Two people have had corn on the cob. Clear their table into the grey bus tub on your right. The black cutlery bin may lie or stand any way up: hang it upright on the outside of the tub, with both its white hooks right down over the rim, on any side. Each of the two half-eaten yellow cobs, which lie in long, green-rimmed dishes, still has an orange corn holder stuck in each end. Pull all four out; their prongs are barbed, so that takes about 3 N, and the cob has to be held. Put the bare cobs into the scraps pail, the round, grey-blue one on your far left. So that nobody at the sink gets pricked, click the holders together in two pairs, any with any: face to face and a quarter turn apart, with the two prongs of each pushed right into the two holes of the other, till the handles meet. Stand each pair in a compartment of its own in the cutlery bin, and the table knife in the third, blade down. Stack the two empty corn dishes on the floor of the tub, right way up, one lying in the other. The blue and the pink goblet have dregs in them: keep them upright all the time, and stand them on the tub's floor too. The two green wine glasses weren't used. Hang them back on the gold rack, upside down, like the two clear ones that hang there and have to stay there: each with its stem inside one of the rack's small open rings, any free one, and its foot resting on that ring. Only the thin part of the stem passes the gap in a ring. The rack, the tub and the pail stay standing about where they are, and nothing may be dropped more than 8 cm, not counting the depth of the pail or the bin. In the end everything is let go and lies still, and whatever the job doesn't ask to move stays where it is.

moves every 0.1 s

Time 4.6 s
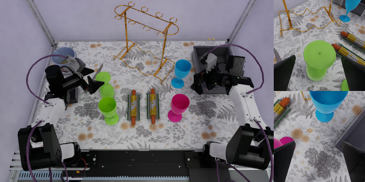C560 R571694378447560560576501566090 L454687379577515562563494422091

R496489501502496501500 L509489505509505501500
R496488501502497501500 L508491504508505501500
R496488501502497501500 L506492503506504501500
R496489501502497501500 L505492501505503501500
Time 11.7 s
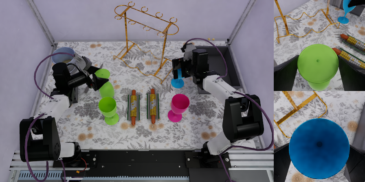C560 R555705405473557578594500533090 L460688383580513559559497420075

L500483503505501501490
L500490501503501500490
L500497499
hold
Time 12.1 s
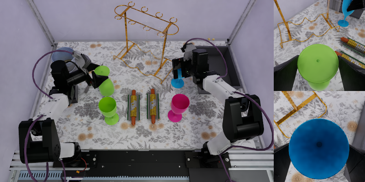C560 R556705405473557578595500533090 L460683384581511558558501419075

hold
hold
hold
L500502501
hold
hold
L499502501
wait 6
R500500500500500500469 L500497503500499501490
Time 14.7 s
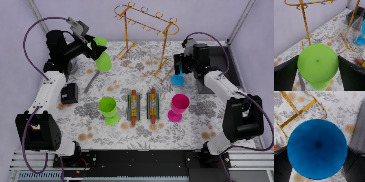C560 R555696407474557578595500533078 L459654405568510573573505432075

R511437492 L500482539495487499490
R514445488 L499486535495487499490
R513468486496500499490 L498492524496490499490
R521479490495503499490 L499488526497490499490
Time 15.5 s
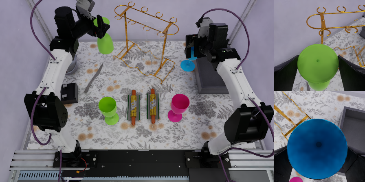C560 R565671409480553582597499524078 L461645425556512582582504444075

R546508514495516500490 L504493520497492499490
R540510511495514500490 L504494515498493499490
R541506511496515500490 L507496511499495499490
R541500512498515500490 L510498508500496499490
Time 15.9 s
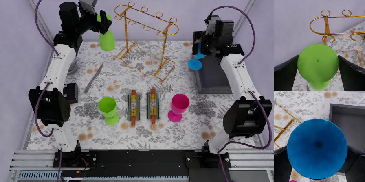C560 R576673414490556582599500512078 L463645430552514584585503447075

R547498516499517500490 L512498509501496499490
R541500512499515500490 L511496508501497499490
R542503511498516500490 L510495508501497499490
R543503511498516500490 L509493507502497498490
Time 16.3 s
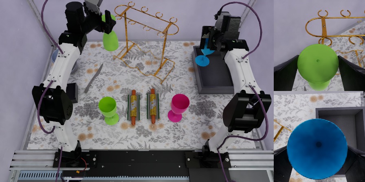C560 R585672419500556583600500500078 L466647431552515584585502447075

R548500515498518500490 L510493506502497498490
R543501511498516500490 L508494504502497498490
R543502510498517500490 L507493505503498499490
R543503509497517500490 L504491505503497499490
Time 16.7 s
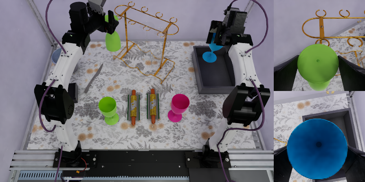C560 R597672426513556582599500484078 L469648433552516584585501447075

R549501513498519500490 L503489505504497499490
R543502509498516500490 L503488504504498499490
R545508507497517500490 L502488503504498498490
R544510506496517500490 L501488502504498498490
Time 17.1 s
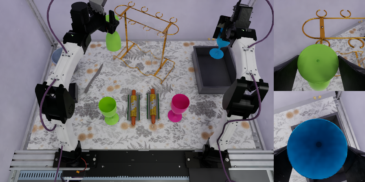C560 R608671432524556579596500470078 L470649433551516584585502448075

R544508508497517500490 L501488502504498498490
R538521505497515500490 L501488502504498499490
R531535499497512500490 L501488502504498499490
R521545496497508500490 L501488502504499499490
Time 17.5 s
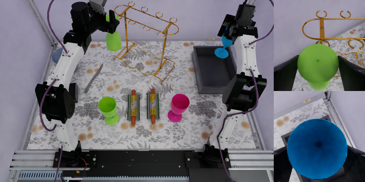C560 R616675436533557576592500460078 L470648433551515585586502448075

R516551499498506500490 L501489501504499499490
R513533499501505499490 L500491501503499499490
R515522510504504498490 L500496500
R517517517505504498490
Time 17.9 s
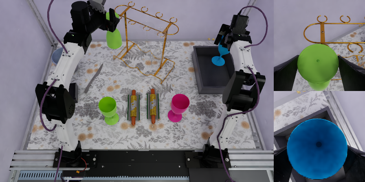C560 R617690436533560573591499459078 L470646434550512586586503449075

R517515516504504498490
R517522515501503499490
R516518514501503499490
R517510514503503498490
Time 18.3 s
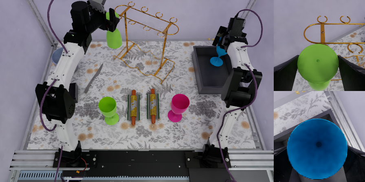C560 R618698441533561572591499458078 L470646434550512586586503450075

R516504512504503498490
R515503508504503498490
R514503506503503498490
R514504504503503499490
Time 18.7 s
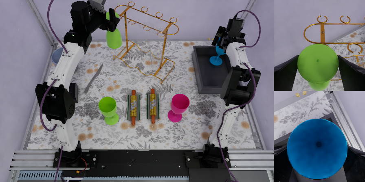C560 R619700443534559573591500458078 L470646434550512586586503450075

R514506503502503499490
R514507501501503499490
R513509500501503499490
R512510499500503499490
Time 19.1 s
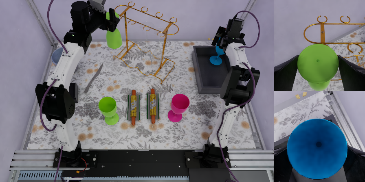C560 R619701445534558574591500458078 L470646434550512586586503450075

R512509498500503499490
R512509497500503499490
R511509496499503499490
R511509495499503499490
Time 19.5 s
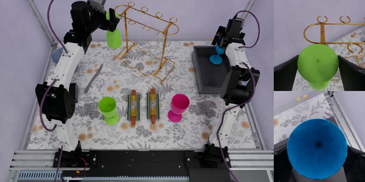C560 R619701446534557575591500458078 L470646434550512586586503450075

R511510494498503499490
R511510494498503500490
R510510494498503500490
R508507496
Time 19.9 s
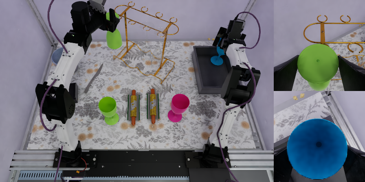C560 R622703445536557574590500457078 L470646434550512586586502450075

R504505498
hold
R498500501
R498499501
R498499501
R498499500
R498499500
R498499500
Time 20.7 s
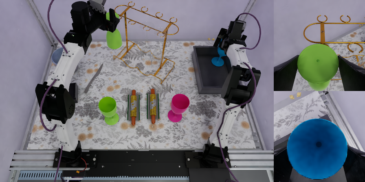C560 R623704444537558573589499455078 L470646434550512586586502450075

R498499500
hold
hold
hold
R499499500500500500514 L500501501
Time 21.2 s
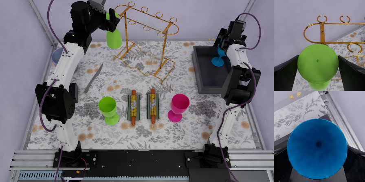C560 R623704444537558573589499455078 L470646434550512586586503450075

R500499500500500500513 L501501501
R500499500500500500512 L503500502
L505500503
R499498498 L506500505
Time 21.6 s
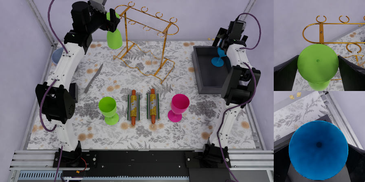C560 R623704444537558573589499455090 L471646434550512586586502449075

R498496497 L507499506
R496491492 L506499509
R494486488 L506499511
R490476480 L506502513
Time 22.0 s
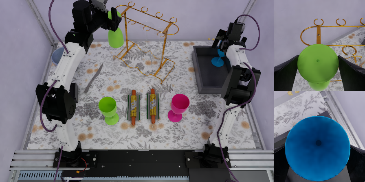C560 R622707443536560571589499455090 L473643433551510586586503449075

R486461474 L506508515
R480449468504499499500 L505513516
R474446466504497499500 L504514515497499500490
R473454467503497499500 L502513513
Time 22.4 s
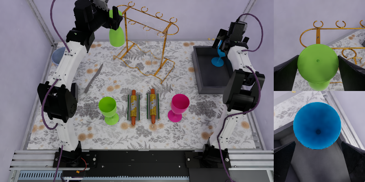C560 R618696435536558573590500456090 L474643434550511586586503449075

R468468468502494499500 L502510511
R464482467500491500500 L502509511
R460489466499489500500 L502509511
R468486478501490500500 L502509509
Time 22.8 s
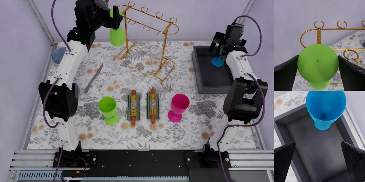C560 R609693424532559574592500461090 L474644436550511586586503449075

R466481482503487500500 L501507506
R463481482504485500500 L500503502
R456485476503483500500 L500497500
R461485481503484499500 L500495499
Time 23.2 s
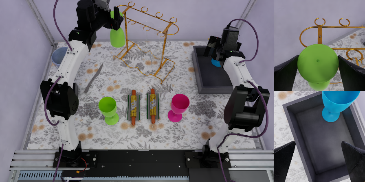C560 R600691417523559577595501470090 L474646437550512586586502450075

R460483482505484499500 L500496499
R460484482505484499500 L500498499
R456488477504482499500
R462487482503484499500
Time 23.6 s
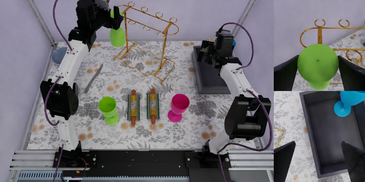C560 R589689411513557581598502482090 L474646437550512586586502450075

R462486482504484500500
R462487480504484500500
R456492475503482500500
R462491479503484499500
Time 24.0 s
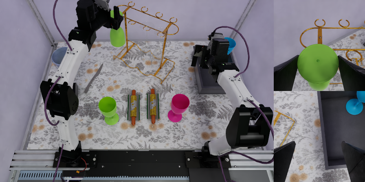C560 R579688405503555583600503494090 L474646437550512586586502450075

R462490480503484499500
R462491479503484499500
R457494475503483500500
R463494479502485500500
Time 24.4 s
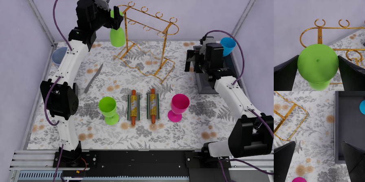C560 R568687398492554584600503507090 L474646437550512586586502450075

R463493479503485500500
R463494478503484499500
R457497473502483499500
R465496477502485499500
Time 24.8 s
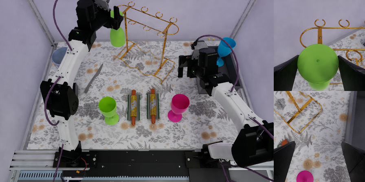C560 R557686392482552583598503520090 L474646437550512586586502450075

R465494478503485500500
R465497477502485499500
R458500472502483499500
R465498477502485499500
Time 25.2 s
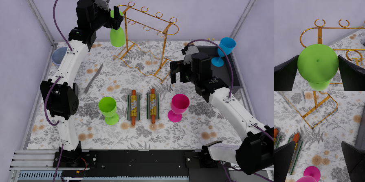C560 R546686385470551581594504533090 L474646437550512586586502450075

R467498477502486500500
R466497478503486500500
R459498473503484500500
R465498477502486500500
